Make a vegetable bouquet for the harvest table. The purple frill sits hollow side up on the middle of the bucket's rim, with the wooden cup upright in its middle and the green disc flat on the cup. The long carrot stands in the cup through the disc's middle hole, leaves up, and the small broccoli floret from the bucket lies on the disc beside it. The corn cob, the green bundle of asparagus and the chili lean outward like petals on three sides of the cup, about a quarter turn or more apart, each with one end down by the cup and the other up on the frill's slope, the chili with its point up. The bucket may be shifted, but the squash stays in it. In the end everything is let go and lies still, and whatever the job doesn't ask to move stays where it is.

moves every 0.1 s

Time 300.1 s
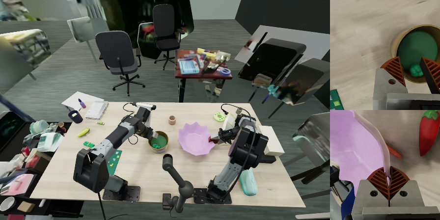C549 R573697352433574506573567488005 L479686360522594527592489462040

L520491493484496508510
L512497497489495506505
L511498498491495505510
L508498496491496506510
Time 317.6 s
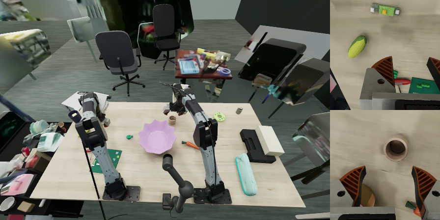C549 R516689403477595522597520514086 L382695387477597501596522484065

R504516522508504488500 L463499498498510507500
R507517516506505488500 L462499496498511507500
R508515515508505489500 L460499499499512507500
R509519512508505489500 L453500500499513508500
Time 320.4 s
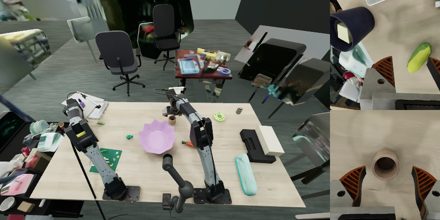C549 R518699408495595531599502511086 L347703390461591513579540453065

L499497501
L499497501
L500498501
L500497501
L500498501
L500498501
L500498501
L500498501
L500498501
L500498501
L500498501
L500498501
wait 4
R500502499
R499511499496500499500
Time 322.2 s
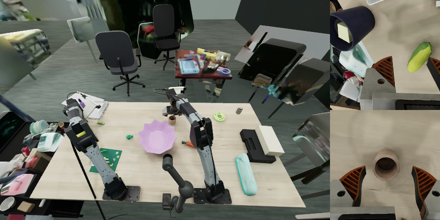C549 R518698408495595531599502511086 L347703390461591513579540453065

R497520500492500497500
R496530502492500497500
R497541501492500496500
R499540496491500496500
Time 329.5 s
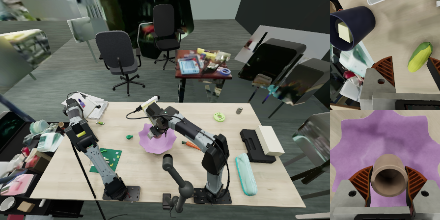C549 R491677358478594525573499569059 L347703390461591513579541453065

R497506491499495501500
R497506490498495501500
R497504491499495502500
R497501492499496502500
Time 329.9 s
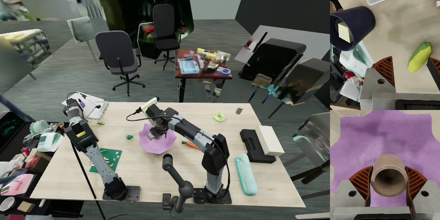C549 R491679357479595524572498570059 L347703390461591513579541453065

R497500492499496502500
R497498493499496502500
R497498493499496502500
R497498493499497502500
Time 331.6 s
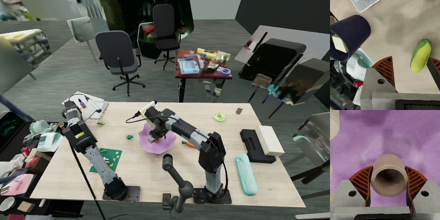C549 R491685355483597516569500573059 L346705389464592516568538438065

R499513508 L508531491496505494500
R500515508 L507530490496504494500
R502515507498501498500 L507527490496503494500
R503516505498501497500 L507528490496502494500
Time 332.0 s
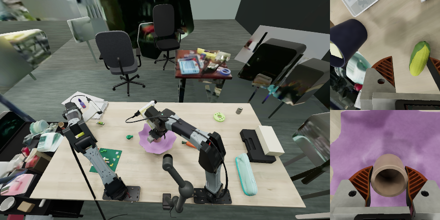C549 R490685356481597517568500573059 L346708389464592516567537435065

R504516504497501497500 L507529490497502494500
R503514504497502497500 L507532490497501494500
R503513504497502497500 L508531489496501494500
R503513504498502497500 L508526490496501494500
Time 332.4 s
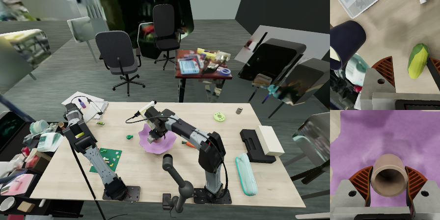C549 R490686355482597516568501573059 L346710389464592517566538435065

R502512504498501497500 L507525490496501494500
R502509503498501498500 L507525490496501494500
R502505503 L507524490496501494500
R501500502 L507524490496501494500
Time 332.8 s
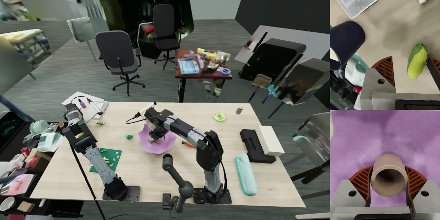C549 R490689356484598515569501573059 L347710388465592517566537435065

R500498501 L507523491497501495500
L506520493497501496500
L504514496498501497500
R500498500 L501508500
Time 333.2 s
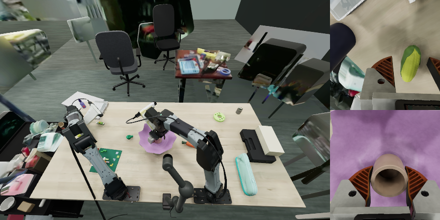C549 R491689356484598515569501573059 L348714386468594515567533434065

R499498500 L500507500
L500505500
R500498500
hold
R499498501
R500498501
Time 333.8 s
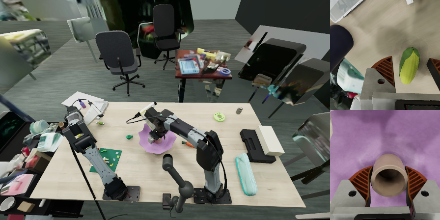C549 R491689356484598514569501573059 L348715386469594514567532433065

R499498501
hold
hold
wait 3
R500500500500500500532 L499501500500500500495
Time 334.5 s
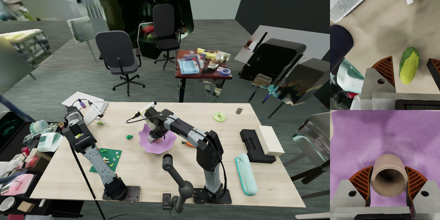C549 R490689356484598515569501573059 L348715386469594514567532433065

R500500500500500500532 L499502500500500500495
R500500500500500500517 L499503500500500500491
L499503500500500500491
L499502500500500500491
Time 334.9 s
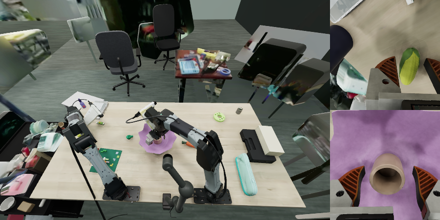C549 R490688356483598515569501573090 L348716386469594514567532433052

L500502500500500500491
L500501500500500500491
L500501500500500500491
L500500500500500500491
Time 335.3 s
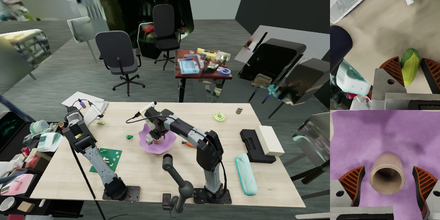C549 R490688356483598515569501573090 L348716386469594514567532433039

L500500500500500500491
L500499500500500500491
L500499500500500500491
L500499500500500500491
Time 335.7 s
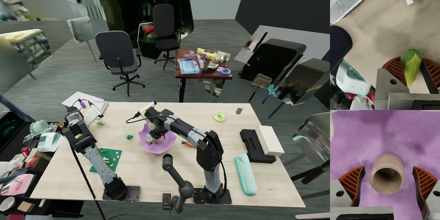C549 R490688356483598515569501573090 L348716386469594514567532433033

L500499500500500500495
L500499500500500500495
R500488500503500502500 L500490500501500501495
R500476500505500505500 L501481500503500502506
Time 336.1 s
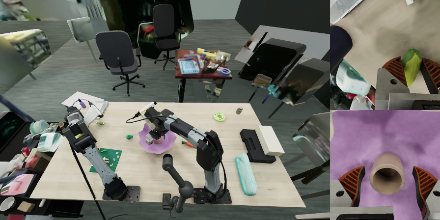C549 R490688356483598515569501573090 L348716386469594514567532433033

R507458502509503508500 L516468499504501500500
R514440502513506511500 L531455498504503497500
R528442504514510511500 L540449500505504496500
R540457505513513508500 L539444505508503498500
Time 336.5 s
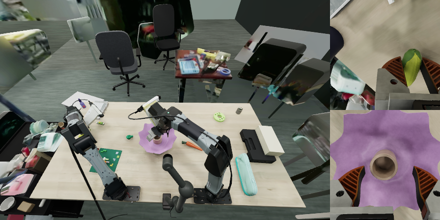C549 R494674357474593526572500570090 L355711382475596514568528432033

R549478505510515504500 L543448508508504498500
R539494504506512501500 L536460506506502497500
R539498503506511501495 L536465505506502497500
R541496504508512502495 L538467502506501496500
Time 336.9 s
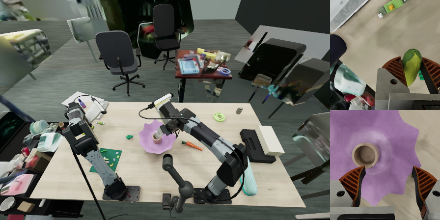C549 R506671358475590535579498561087 L365703383480596517566526430033

R549494503509514502500 L544463500506502496500
R540492503508511502500 L536463504506501497500
R540495503508511502495 L537463504507501497500
R542501503508512502495 L539465502506501497500
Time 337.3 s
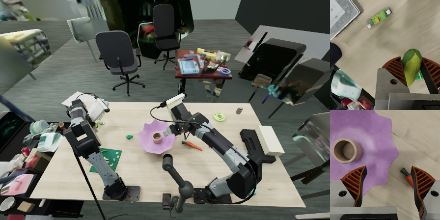C549 R518669359476586545586497552082 L375698382485597519566524429033

R548504502508513502500 L545465500506502496500
R538501501507510502500 L538467501506501497500
R538501501507510502495 L538467501506501497500
R540505502507510501495 L541469499506501496500
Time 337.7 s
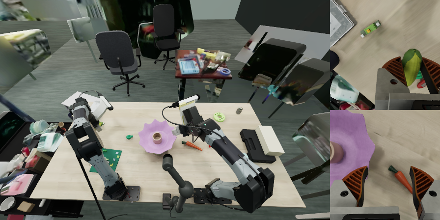C549 R531669361480582554592497540078 L386692382490597522564523427033

R546508501507511501495 L546468498505502495500
R535506499506508501500 L539471499505501496500
R533508498506507502493 L538471500506501496500
R535510499507508502494 L541472497506501495500
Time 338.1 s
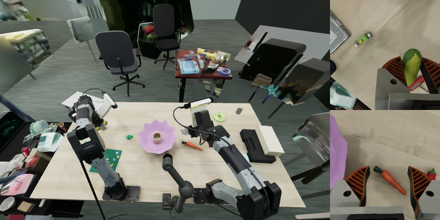C549 R542670362484577561595496530071 L395687381494597523563522426033

R541514499506510503500 L547471496505501494500
R530512497505507502500 L540472497505501496500
R528514498505506502495 L539472498506501496500
R530517498506506503495 L542474496505501495500
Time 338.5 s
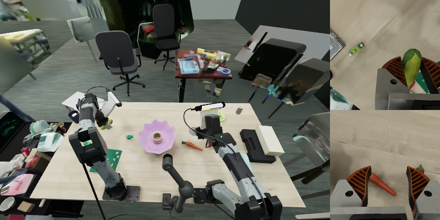C549 R556674363491572569599497516066 L407682380501597525562519424033

R537520498506508503500 L548473494505501494500
R526517496504505502500 L540475496505501495500
R523520497504505503500 L539475495505500495500
R524524499506506503500 L541476494504500494500
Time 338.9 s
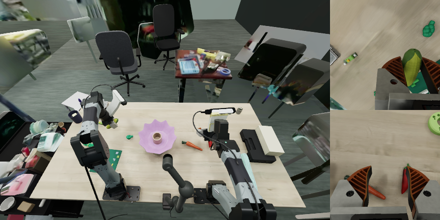C549 R567678364497566575600499505064 L418678379506596526561517422033

R530530497506509504500 L547475493504501493500
R521526495503506503500 L540477494505501494500
R516529495504506503500 L540476493505500494500
R515532498506507504500 L543477491504500494500
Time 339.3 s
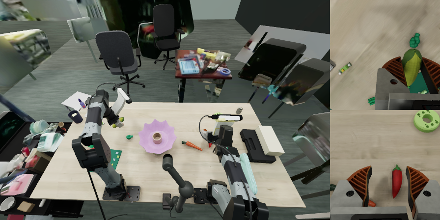C549 R576685365503560580600501496064 L430674379512595528559515421033

R519542495505509505500 L549476491504501493500
R513536493501507505500 L538479492504501494500
R506536492500506505500 L538479491504500494500
R502533494502506505500 L541479490504500494500
